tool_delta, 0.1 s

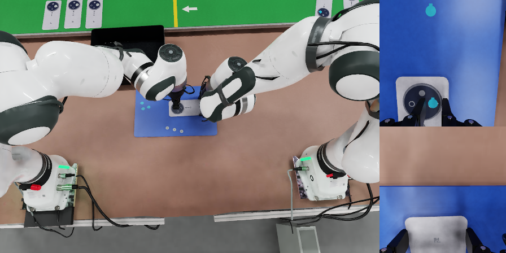R 51 1018 419, -28 96 -1, 5 1 -100, 73. L -54 995 431, 0 100 -1, -5 1 100, 23. Camera 1029, 0 95 31, 100 0 0

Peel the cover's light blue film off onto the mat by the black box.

R500499506500500500486 L497498507500500500499
